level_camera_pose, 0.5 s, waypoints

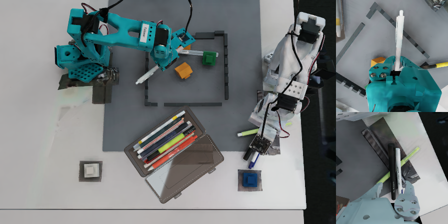R 190 800 91, -5 99 -14, 84 -3 -54, 35. L -41 805 239, -4 100 -1, -67 -2 75, 9. Camera 863, -4 99 16, 100 4 0
R548700273495599486584497446035 L490701310496600499433498575009

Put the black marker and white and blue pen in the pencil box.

R549703273496599489587498451036 L490701310497600499433499575000
